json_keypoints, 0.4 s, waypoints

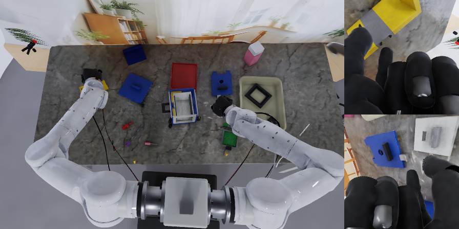R 448 -198 109, 15 -28 -95, -81 -59 5, 17, tips -6 -131 208, 1 -148 196, -25 -123 111, 3 -113 108, 6 -116 93. L 544 445 122, 4 -5 -100, 91 41 2, 23, tips 17 138 196, 28 167 187, -4 137 98, 19 125 96, 23 129 78. Camera -14 32 1277, 34 2 -94, 4 -100 0
{"right": {"points": [430.2, -164.8, 222.5, 462.6, -187.2, 107.6, 433.0, -208.9, 109.4], "thumb": [-5.6, -131.0, 208.5], "index": [0.7, -148.2, 195.7], "middle": [-24.9, -123.0, 111.4], "ring": [3.0, -113.3, 107.6], "little": [5.7, -116.4, 93.0]}, "left": {"points": [538.9, 451.1, 242.1, 563.7, 453.7, 122.8, 524.1, 436.1, 122.0], "thumb": [17.1, 138.2, 196.2], "index": [27.7, 167.0, 187.2], "middle": [-4.1, 137.0, 97.9], "ring": [19.2, 125.1, 96.3], "little": [22.8, 128.9, 78.4]}}

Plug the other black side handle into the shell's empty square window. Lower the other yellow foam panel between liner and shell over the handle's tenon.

{"right": {"points": [432.0, -192.8, 217.2, 462.6, -220.6, 102.8, 427.4, -239.3, 104.9], "thumb": [-4.7, -131.9, 208.0], "index": [0.8, -147.9, 195.5]}, "left": {"points": [531.9, 477.2, 233.7, 570.8, 492.5, 118.8, 527.4, 476.2, 111.6], "thumb": [17.3, 138.3, 196.1], "index": [27.8, 166.8, 187.0], "middle": [-4.2, 137.0, 97.9]}}
